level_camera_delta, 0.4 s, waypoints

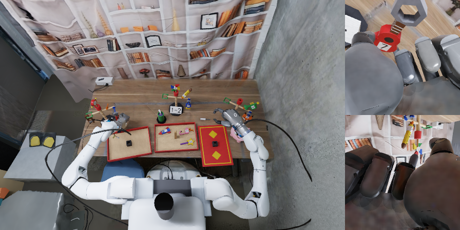R 243 1089 573, -65 65 39, 0 51 -86, 31, tips -38 -144 234, -36 -183 233, -9 -140 134, 11 -142 126, 27 -153 114. L -438 1293 667, -56 42 71, 82 39 42, 42, tips -43 144 229, -43 197 230, -13 148 138, 9 151 137, 24 157 120. Camera 1416, -2 88 47, 100 2 0

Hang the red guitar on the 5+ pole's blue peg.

R500500500500500500502t500500500i500501500 L490502522500500500458t500500500
